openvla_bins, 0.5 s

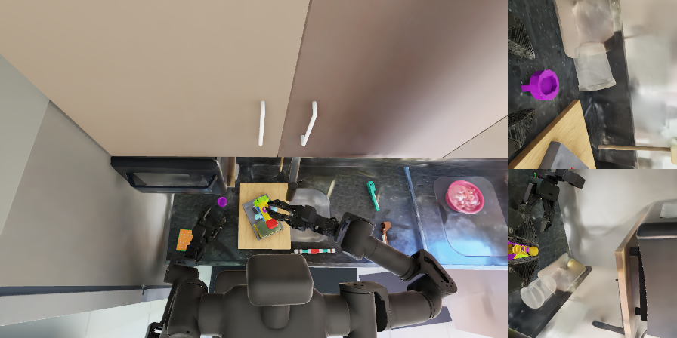R 57 148 1074, -84 -25 49, 43 -85 31, 12. L -177 198 1323, 36 -67 65, 92 37 -12, 61. Camera 1347, 1 -38 -92

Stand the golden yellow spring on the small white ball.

128 130 131 126 130 127 0 128 128 128 128 128 128 163
